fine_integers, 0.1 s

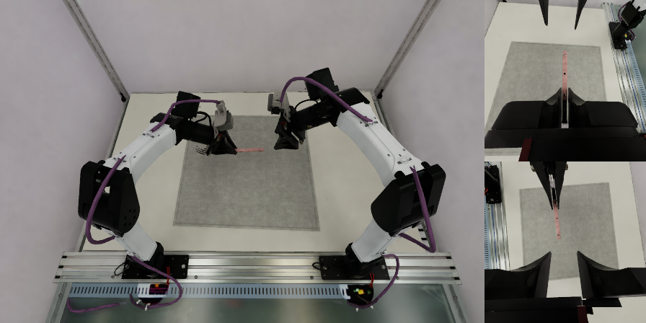R 336 -75 223, 8 78 -62, 99 -10 1, 54. L 327 60 180, -1 -91 -41, -100 -1 4, 10. Camera -115 15 852, 51 2 -86, 1 -100 -2
33580,-7506,22297,-17829,-16144,-8663,5389,32726,5973,17978,15312,-14805,9499,1020

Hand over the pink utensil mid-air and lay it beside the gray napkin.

31480,-13872,23692,-19037,-14613,-9391,6559,33024,12938,18780,16126,-14315,10295,0
